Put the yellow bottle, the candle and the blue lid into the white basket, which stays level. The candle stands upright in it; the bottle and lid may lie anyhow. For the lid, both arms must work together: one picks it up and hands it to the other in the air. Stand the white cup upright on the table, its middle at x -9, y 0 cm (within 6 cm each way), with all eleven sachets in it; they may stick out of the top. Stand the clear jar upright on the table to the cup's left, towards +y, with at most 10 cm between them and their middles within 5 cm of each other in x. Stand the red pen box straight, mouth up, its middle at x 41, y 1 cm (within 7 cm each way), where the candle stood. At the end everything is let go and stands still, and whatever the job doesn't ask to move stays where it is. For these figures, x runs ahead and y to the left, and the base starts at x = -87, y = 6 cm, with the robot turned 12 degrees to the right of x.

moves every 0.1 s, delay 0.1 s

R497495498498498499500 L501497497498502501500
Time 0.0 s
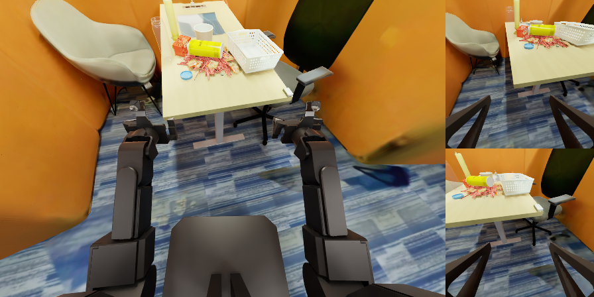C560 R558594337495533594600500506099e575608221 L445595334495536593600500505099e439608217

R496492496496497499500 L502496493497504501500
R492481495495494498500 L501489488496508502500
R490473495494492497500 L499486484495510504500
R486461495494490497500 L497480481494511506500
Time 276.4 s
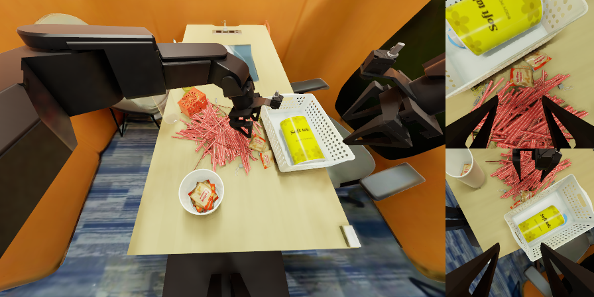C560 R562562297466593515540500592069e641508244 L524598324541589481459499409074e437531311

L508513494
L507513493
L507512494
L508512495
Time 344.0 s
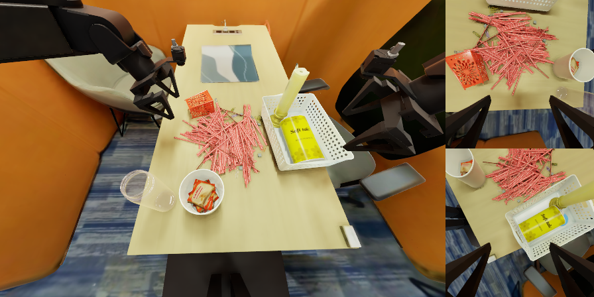C560 R562562297465593514539501592099e642519244 L465575327540591490508485401099e392506286

L514494533502495511500
L512494534501494512500
L512494533502494512500
L513496534502494512500e536495519
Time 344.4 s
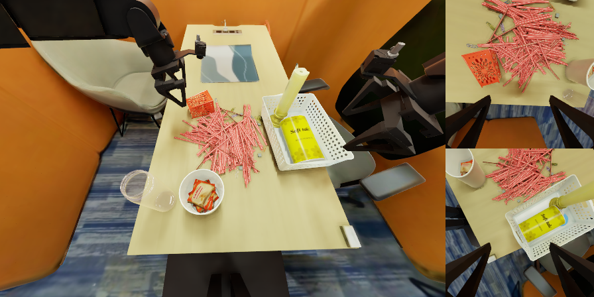C560 R562562297465593514539501592099e642519244 L471575341522597492519488402099e407502297

L512499535501494513500e541497520
L512501531501494510500
L510508528501494512500
L506513527500493512500
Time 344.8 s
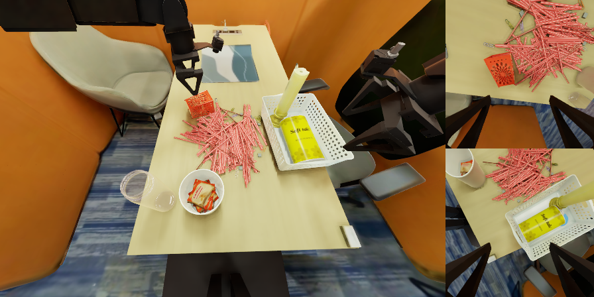C560 R562562297465593514539501592099e642519244 L474576353504600494527493404099e422501305

L508516525500494511500
L506517518500495509500
L502514514500495507500
L500512512500496506500
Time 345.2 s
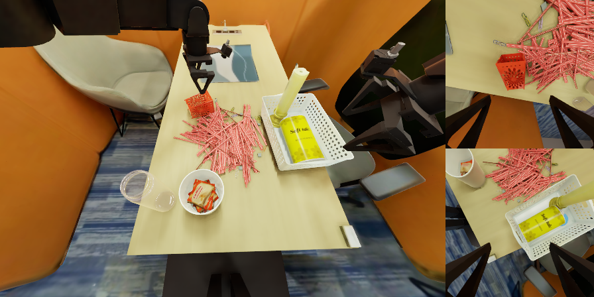C560 R562562297465593514539501592099e642519244 L477582360491599493533497406099e435504309

L500510510500497505500e519505504
L501507506500498503500
L500505504500498502500
L500506504500498502500
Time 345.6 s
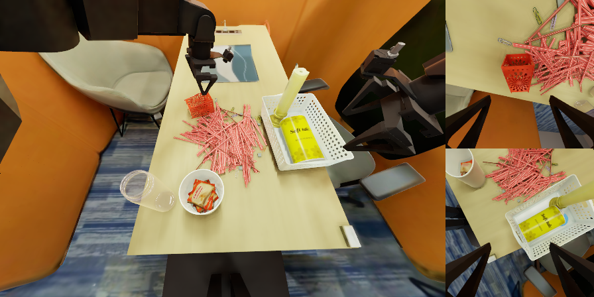C560 R562562297465593514539501592099e642519244 L477585363486599493536499407099e441506311

L501508504500499503500
L502508503500499503500
L501507503
L498505503
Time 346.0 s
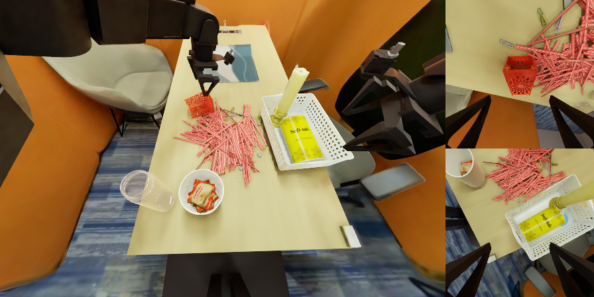C560 R562562297465593514539501592099e642519244 L478587364484598493538500407099e444508311

L497503502
L498501501
hold
hold
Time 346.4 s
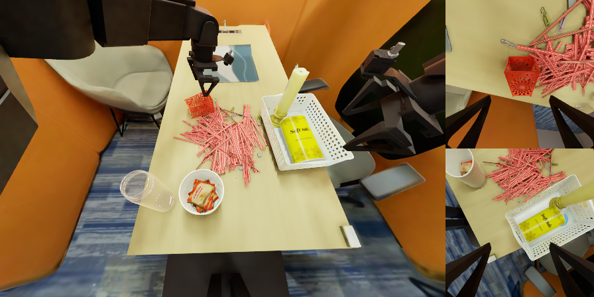C560 R562562297465593514539501592099e642519244 L478588365483598493539500408099e444509312

L501504499500500501500
L502508499
L502517498
L501522498500499501500
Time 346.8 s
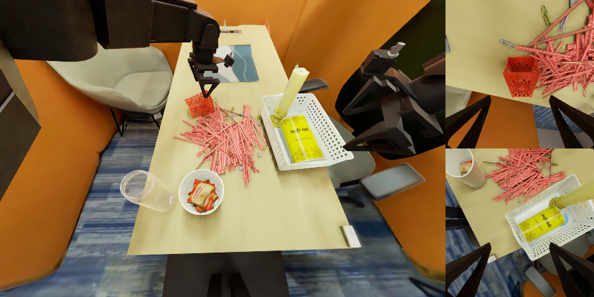C560 R562562297465593514539501592099e642519244 L478591365483598493538500407099e445511312

L499525497
L500522498
L500517499
L499511500e497512501
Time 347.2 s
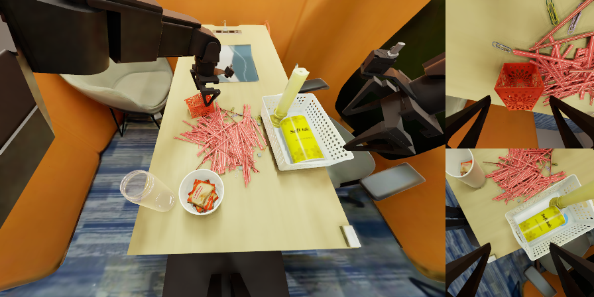C560 R562562297465593514539501592099e642519244 L479600364482598492539500408099e447516313

L498508500e496511500
L502508499499498497500
L496507501
L496506502
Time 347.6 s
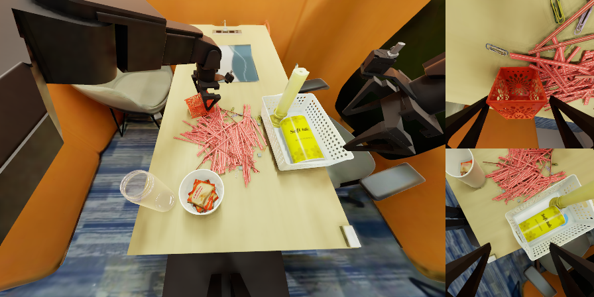C560 R562562297465593514539501592099e642519244 L478604363481598492539500408099e447519313

L497506501
L497506501
L498506501
L499503501500499500460
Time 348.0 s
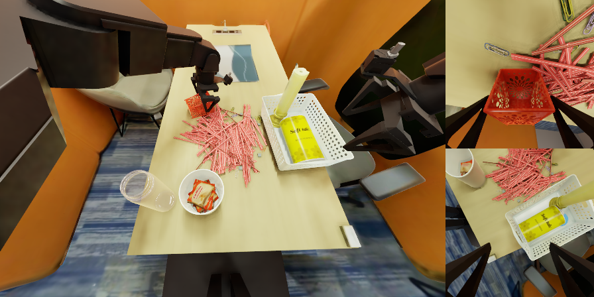C560 R562562297465593514539501592099e642519244 L478606363482598492539500408099e447521313

L500501500500500500460
L501499500500500500467
L500499500500500500487
L501499500500500499488
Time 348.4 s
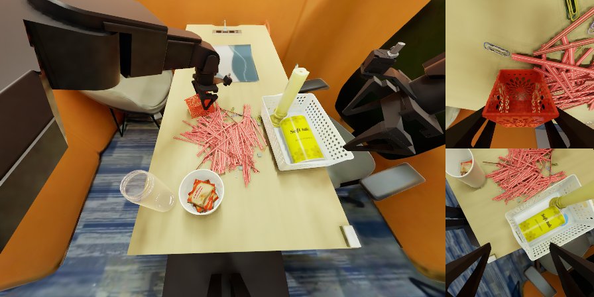C560 R562562297465593514539501592099e642519244 L478607364482598492540500408065e447521313

L501499500500500499488
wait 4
L497499502
L494499504
L491497509501499501490
L489495512
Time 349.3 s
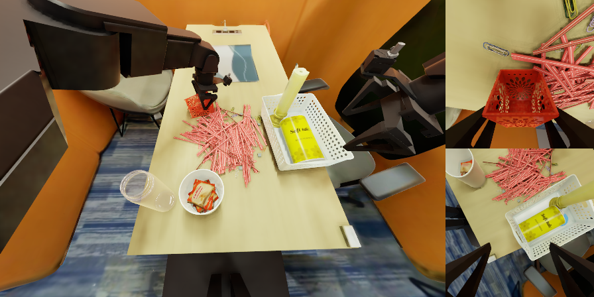C560 R562562297465593514539501592099e642519244 L477606364482598492539499408065e447521313

L492491512503498501490
L498489510503499500490
L501483505503499499490
L501478504504498498490
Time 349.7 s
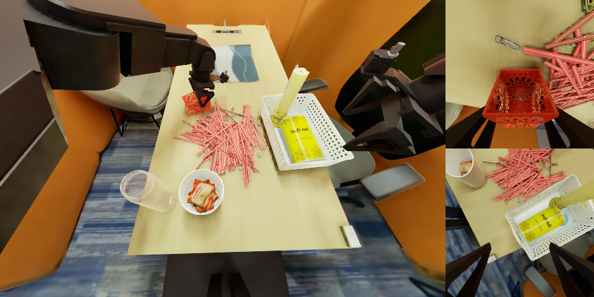C560 R562562297465593514539501592099e642519244 L475605367481598493541502409065e446520313

L501472504506497495490
L494471506508494494490
L489473506509492492490
L492474506511492491490
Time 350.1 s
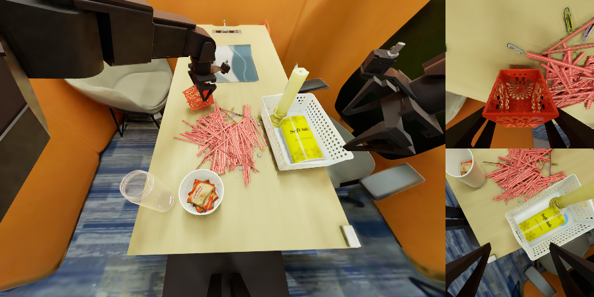C560 R562562297465593514539501592099e642519244 L476598368488599501547506412065e441515312

L493480505513492491490
L493487505514492491490e462496491
L492493504514491490490e463503491
L494495504513490488490
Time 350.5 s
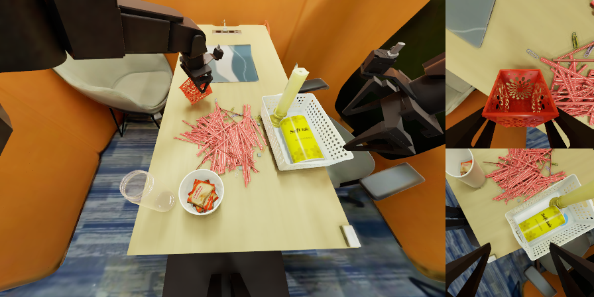C560 R562562297465593514539501592099e642519244 L474591373498598521560518422065e429511309

L492501500512492491490
L493501500512492491490
L493499501512491490490
L492499502513491490490
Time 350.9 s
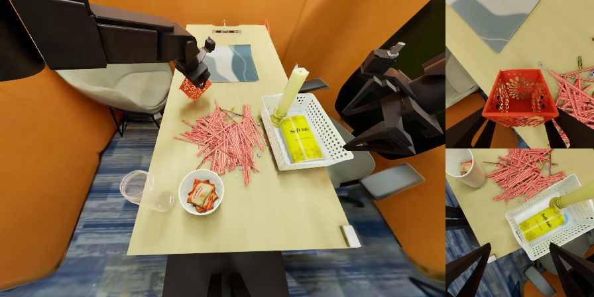C560 R562562297465593514539501592099e642519244 L472589376508589544575524438065e419514306

L492500502513491490490
L493500502512491490490
L493499503512491490490
L492498504513491490490
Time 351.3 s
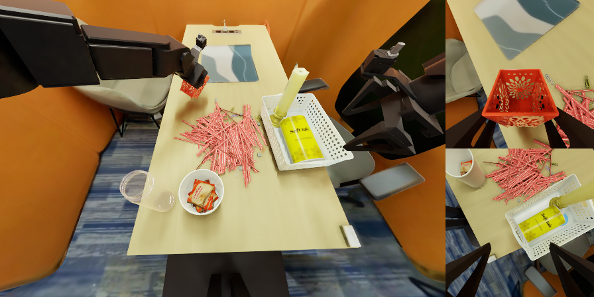C560 R562562297465593514539501592099e642519244 L471589379512577563585524454065e413521303

L491499503513490491490e485526492
L491501503513490491490e487529492
L493504502512490489490
L492504503513490490490
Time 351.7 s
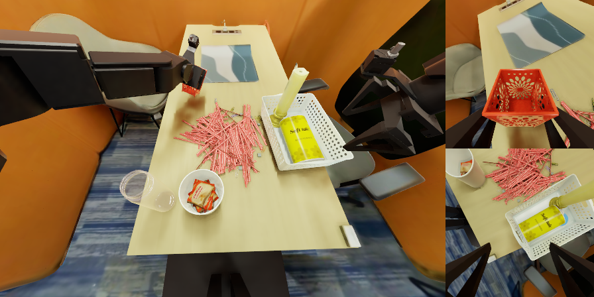C560 R562562297465593514539501592099e642519244 L469588382511563577593521469065e410530301

L491503504513490490490
L492506503513490490490
L494506503512491491490
L495507503510491492490
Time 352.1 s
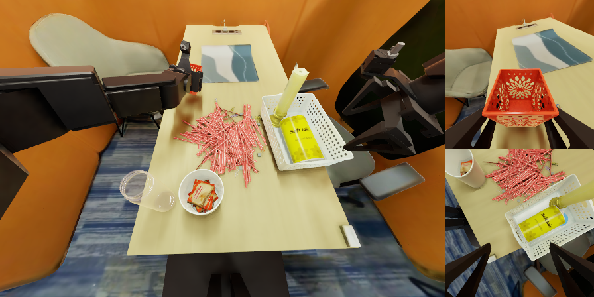C560 R562562297465593514539501592099e642519244 L466590384506544590598513487065e409542299

L498504504508493494490
L501503504508495494490
L499502505509494494490
L497505504507494495490
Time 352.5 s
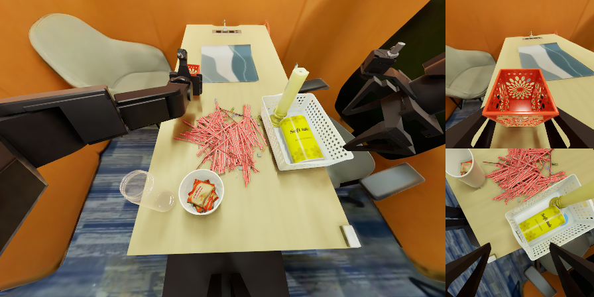C560 R562562297465593514539501592099e642519244 L465591385501529596600504498065e411552297

L499505503505495496490
L499501502502497498490
L500499502
L500497502
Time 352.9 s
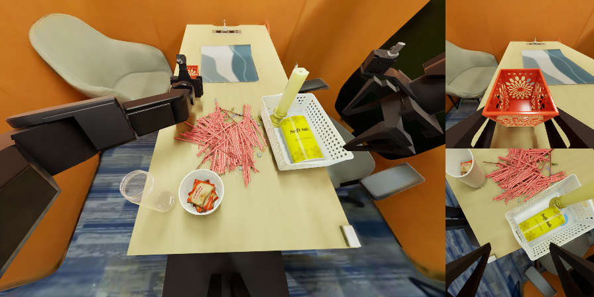C560 R562562297465593514539501592099e642519244 L465593385498525597600500502065e412557295

L500497502
L500497502
L500497502
L500498501
hold
L500504501
L500509501
L500508500
L500511498
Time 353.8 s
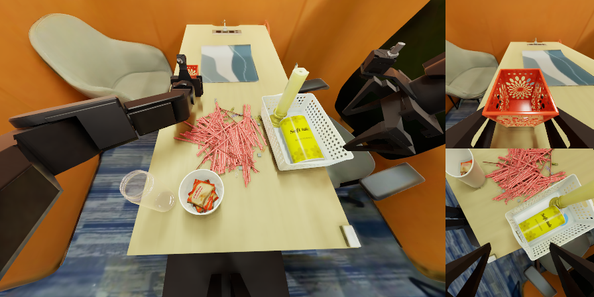C560 R562562297465593514539501592099e642519244 L464593386497525597600500503065e413557296

L500511498
L500511499
L499511498
L499510498
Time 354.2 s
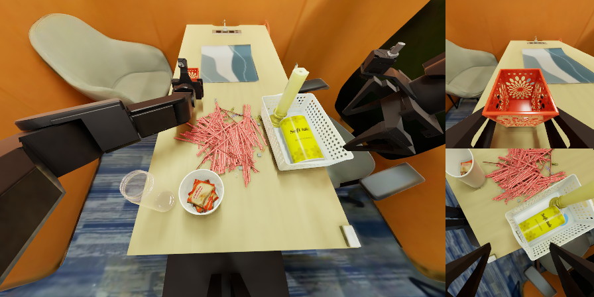C560 R562562297465593514539501592099e642519244 L464596386497525597600500503065e414559295

L499509498
L500508499
L501508499
L500506499
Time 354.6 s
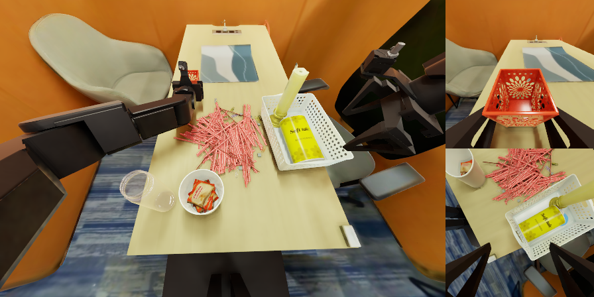C560 R562562297465593514539501592099e642519244 L464598386497525597600500503065e414560295

L500505498
L500505498500500500536
L499505498500500500536
L500505497499500500527
